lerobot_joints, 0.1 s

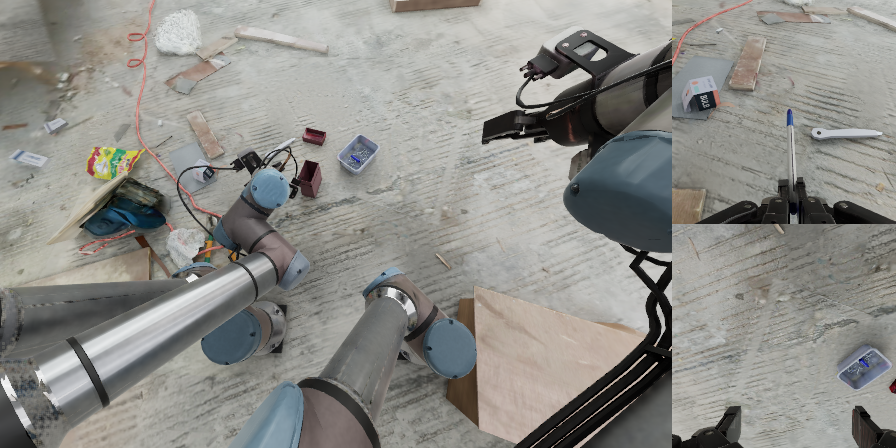R joints 45 -126 110 -95 -70 -41, 378 -298 429, 49 -1 -87, -2 100 -2, 87. L joints 51 -101 146 -151 -48 108, 464 264 146, 57 39 -73, 62 -78 8, 8. Camera 79 -3 754, 34 4 -94, 5 -100 -2
{"right_j1.pos": 45.5, "right_j2.pos": -126.4, "right_j3.pos": 109.9, "right_j4.pos": -95.2, "right_j5.pos": -70.2, "right_j6.pos": -41.3, "right_grip.pos": 100, "left_j1.pos": 50.9, "left_j2.pos": -101.4, "left_j3.pos": 145.9, "left_j4.pos": -150.6, "left_j5.pos": -48.4, "left_j6.pos": 107.6, "left_grip.pos": 9}

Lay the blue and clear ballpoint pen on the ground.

{"right_j1.pos": 45.5, "right_j2.pos": -126.4, "right_j3.pos": 109.9, "right_j4.pos": -95.2, "right_j5.pos": -70.2, "right_j6.pos": -41.3, "right_grip.pos": 100, "left_j1.pos": 49.6, "left_j2.pos": -96.4, "left_j3.pos": 149.7, "left_j4.pos": -160.0, "left_j5.pos": -45.6, "left_j6.pos": 109.7, "left_grip.pos": 0}
